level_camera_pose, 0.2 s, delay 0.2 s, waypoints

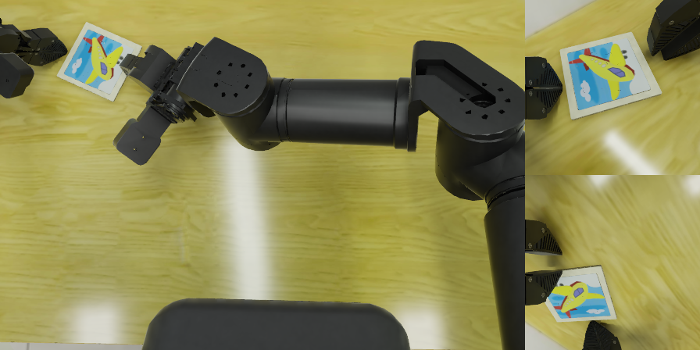R -222 838 319, -46 82 35, -69 -57 45, 19. L -368 843 369, 33 88 35, -59 48 -65, 0. Camera 857, -2 99 17, 100 2 0
R445709330454582535431443545019 L408711342533588535441548435000

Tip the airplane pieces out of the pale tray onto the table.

R445709330454582534432442546020 L408712342533587536441549435000
